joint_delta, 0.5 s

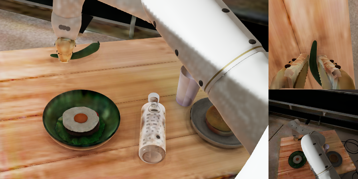R joints 25 74 40 28 -32 84 -39, 756 169 39, -4 5 -100, 99 -12 -4, 18. Camera -110 220 704, 71 -24 -67, -20 -97 13

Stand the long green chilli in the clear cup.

R248455620550745505531482
